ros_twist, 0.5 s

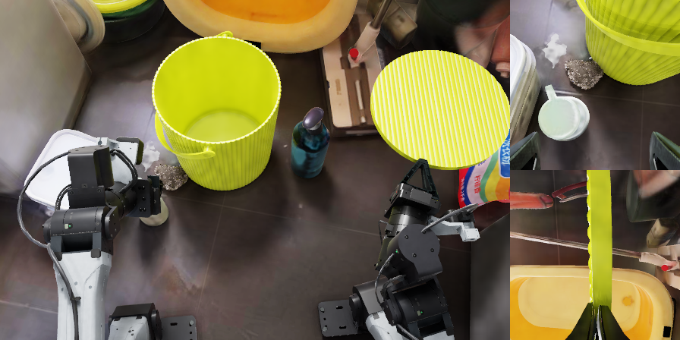R 198 -297 319, 90 -44 1, 0 -2 -100, 5. L 247 197 240, 58 -19 -79, -18 -98 10, 70. Camera -102 19 1032, 41 -4 -91, -10 -100 0

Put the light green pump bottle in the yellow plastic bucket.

right_twist: {linear: {x: 0.000, y: 0.000, z: 0.000}, angular: {x: 0.00, y: 0.00, z: 0.00}}
right_gripper: {position: 0.000}
left_twist: {linear: {x: -0.022, y: -0.005, z: -0.016}, angular: {x: 0.06, y: 0.07, z: 0.23}}
left_gripper: {position: 0.070}
